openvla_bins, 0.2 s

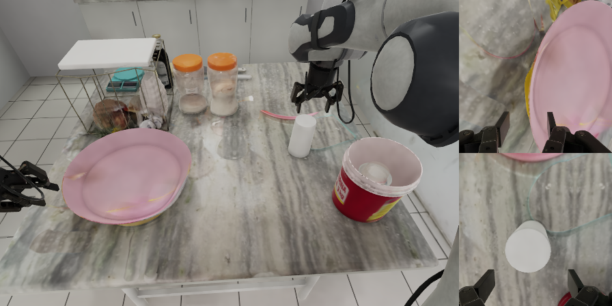R 270 -135 856, 3 68 73, 100 -2 -2, 88. L -467 107 672, 44 34 83, 67 -74 -5, 50. Camera 717, -1 -70 -72

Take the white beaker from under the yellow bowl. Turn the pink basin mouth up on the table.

127 127 133 126 127 128 254 128 128 128 128 128 128 145
